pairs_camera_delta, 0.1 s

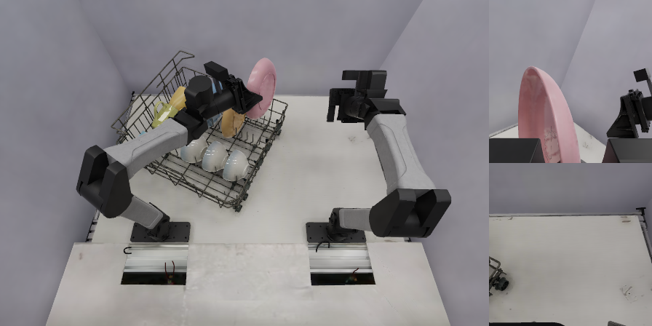R 323 -154 799, 1 -30 95, 100 1 -1, 74. L 41 -201 733, 83 -49 27, 52 51 -68, 13. Camera 855, 0 -49 -87

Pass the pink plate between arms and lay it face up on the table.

R: position x=+0 y=+0 z=+0 | L: position x=+9 y=-5 z=+6 rotation rx=+12.5 ry=-9.5 rz=+3.5 grip=-13
